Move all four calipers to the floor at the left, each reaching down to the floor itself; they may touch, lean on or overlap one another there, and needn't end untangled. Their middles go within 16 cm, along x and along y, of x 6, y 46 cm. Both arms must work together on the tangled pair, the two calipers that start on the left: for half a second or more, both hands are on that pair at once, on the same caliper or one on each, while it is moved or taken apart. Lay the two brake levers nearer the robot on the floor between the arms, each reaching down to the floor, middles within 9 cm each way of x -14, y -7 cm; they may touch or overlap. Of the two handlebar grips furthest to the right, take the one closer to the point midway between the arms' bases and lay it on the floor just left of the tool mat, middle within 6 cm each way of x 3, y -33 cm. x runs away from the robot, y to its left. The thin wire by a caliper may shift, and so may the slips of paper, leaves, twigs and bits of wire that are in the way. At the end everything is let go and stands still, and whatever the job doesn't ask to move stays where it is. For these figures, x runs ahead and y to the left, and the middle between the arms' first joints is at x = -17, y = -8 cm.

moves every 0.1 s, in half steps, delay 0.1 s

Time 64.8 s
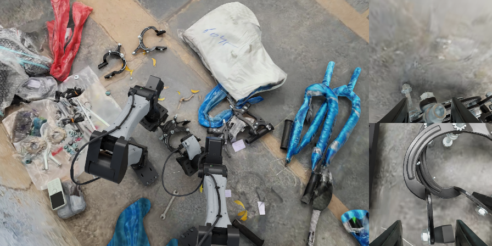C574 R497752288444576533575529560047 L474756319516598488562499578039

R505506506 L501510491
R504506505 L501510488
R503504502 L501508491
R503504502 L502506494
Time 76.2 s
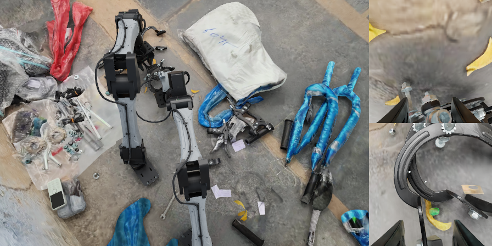C574 R474755352454577544587528542044 L458757384513597481577502564039

R531444461 L499480514510506503500
R540398462509500501500 L499474514512508504500
R543370465518500503500 L498468516514510505500
R552368466520500503500 L497464515514510505500
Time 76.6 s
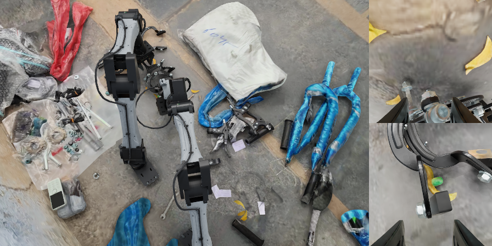C574 R477756344455581538587530539044 L458756384513597482578501563039

R554396460512506504506 L497460515514512505500
R548422458503512502506 L495456514515512506500
R544444453493524502500 L495454514515512506500
R545452449486534502500 L495452514517514507500
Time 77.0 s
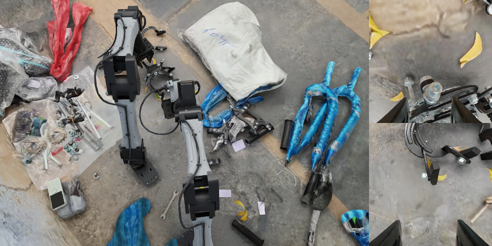C574 R484744336457580542589529536049 L457751385511598486581500559039

R553454444483544500500 L495452514516514509500
R561454443481550499500 L495454514514514508500
R565460441478554499500 L494454515514514508500
R568464441478556499500 L492454514514514508500
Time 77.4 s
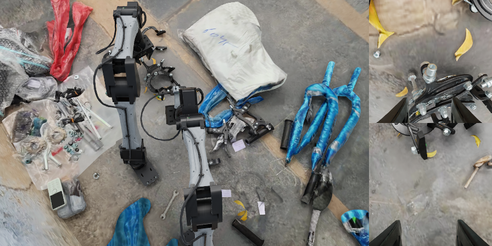C574 R489742329464584541593531518049 L457746386508599490584499555039

R568472438476556500500 L492454514516514509500
R565474434476556500500 L492452514517514507500
R564476433474556498500 L491452516517514507500
R565476431474556498500 L490452517517514507500
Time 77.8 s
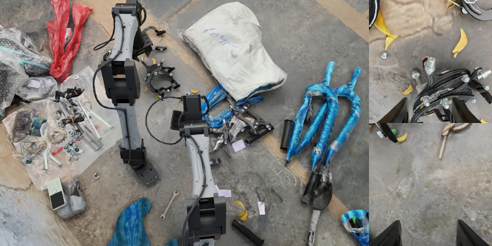C574 R497741319476590537594530488049 L456740387505600495587498549039

R566478429474556498500 L490454517516514509500
R566482427475556497500 L488454516516514509500
R565484424474556496500 L488454516516514509500
R564486423472556497500 L488454516517514507500
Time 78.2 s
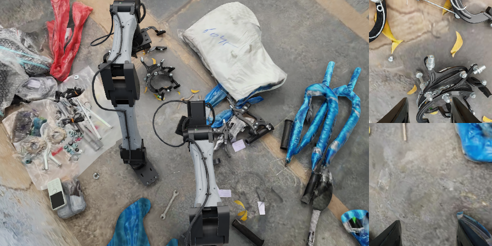C574 R504741312484594531590527465049 L455735388503600499590498544039

R564488423472556497500 L487452518517514507500
R563492420472556497500 L485452517517514507500
R563492417472556497500 L484452518519514509500
R562492419474556496500 L484454518517514510500
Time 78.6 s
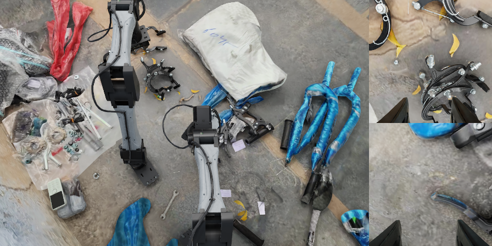C574 R511743303491597522578520441049 L454730389501600503592498538039

R562494419474554496500 L484456518516512509500
R557494422474550496500 L486460519517510507500
R545490434479540495500 L488468516514508505500
R538488441481534496500 L488474513511506505500
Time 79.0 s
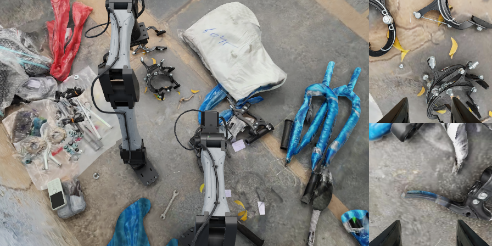C574 R519745293496599511560511420049 L453725390499600508595499533039

R534486446484530495500 L488474516511504505500
R534486450485528497500 L487476518511504505500
R531486454486524495500 L488480516511502505500
R527486456488520496500 L487484515511502505500
